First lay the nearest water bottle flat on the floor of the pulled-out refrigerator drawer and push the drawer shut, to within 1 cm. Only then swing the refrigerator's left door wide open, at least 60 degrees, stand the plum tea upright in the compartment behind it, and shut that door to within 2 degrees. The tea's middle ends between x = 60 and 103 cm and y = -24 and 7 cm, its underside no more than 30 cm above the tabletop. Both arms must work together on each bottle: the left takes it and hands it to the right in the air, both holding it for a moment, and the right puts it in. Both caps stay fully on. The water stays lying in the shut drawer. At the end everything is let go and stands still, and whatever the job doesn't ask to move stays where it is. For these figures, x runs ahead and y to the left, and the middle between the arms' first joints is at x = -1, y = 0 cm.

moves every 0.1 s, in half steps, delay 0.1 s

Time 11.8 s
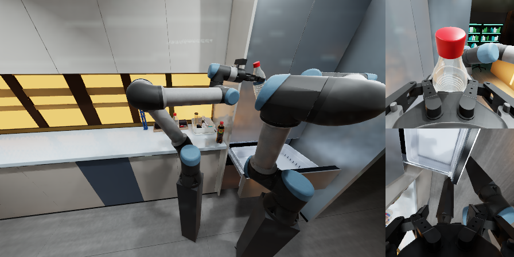C528 R630577414451586490533508406085 L599515432598516508508500400056

R464414550484518556500
R472412555486522555500
R480414557487522549500
R488420554487522545500
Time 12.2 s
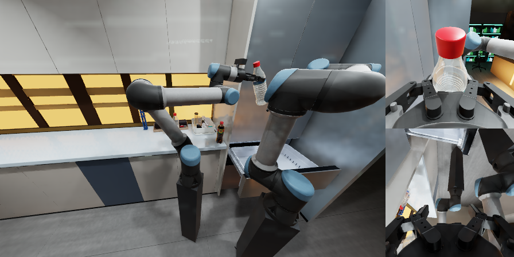C528 R624561424423563491517508402085 L598514432598515508508500400056

R496430551487518538500
R500440543489516531500
R503454537491514523500
R503472522494508513500
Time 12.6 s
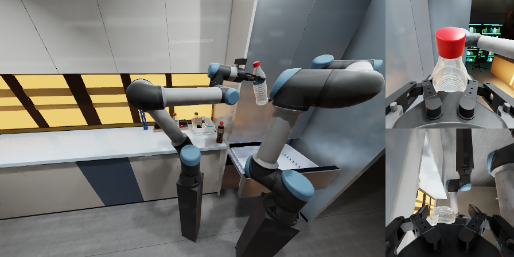C528 R623550431411545496506503400085 L598514432598515508508500400056

R505490511497504507500
R505498504
hold
hold
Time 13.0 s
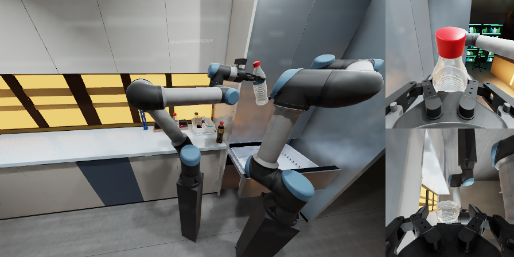C528 R623548433409542497504502400085 L598514432598515508508500400056

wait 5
R466476499
R433452497
R408432496
R408432496
R415436494
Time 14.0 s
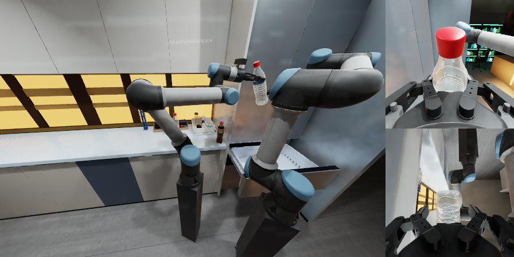C528 R612540433409542497504502400085 L598514432598515508508500400056

R422444494
R439456495
R452466496
R473480496501500497460
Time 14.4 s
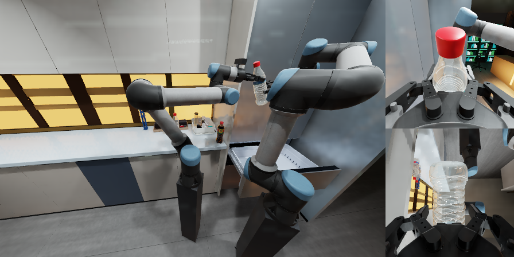C528 R599531432409542497504502400085 L598514432598515508508500400056

R488490496501500497460
R496496498501500497460
R497498495500498500460
R495498496500500500460
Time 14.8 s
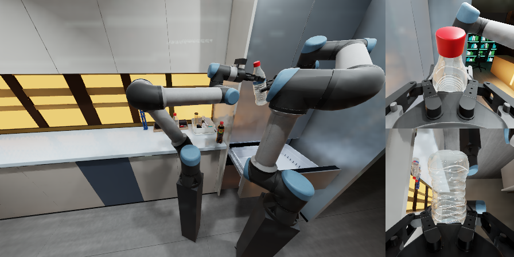C528 R598530432409542497504502400057 L598514432598515508508500400056

R496498498500500500460
R496498498502500499460
R498498497500498500460
R498498497
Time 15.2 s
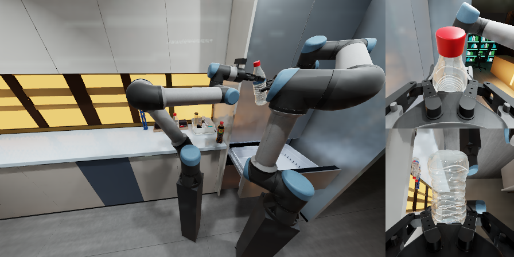C528 R598530432409542498504502400057 L598514432598515508508500400056

hold
hold
hold
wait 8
L502502499500500500528
